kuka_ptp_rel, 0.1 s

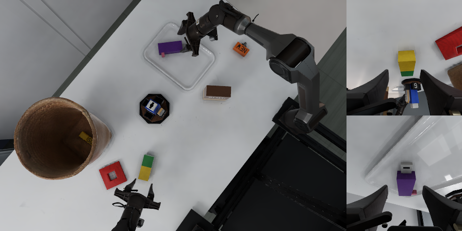R joints -2 132 -102 35 49 108, 536 -260 59, 35 36 -86, -72 69 -1, 70. L joints 17 99 -46 -48 50 -60, 299 273 70, 21 -48 -85, 94 35 3, 63. Camera 335 44 938, 5 -6 -100, -77 -64 0

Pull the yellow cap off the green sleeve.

R: GRIP(69.7)
L: PTP_REL {A1 -0.26, A2 0.50, A3 -0.02, A4 -0.40, A5 -0.67, A6 -0.44}
L: GRIP(62.8)
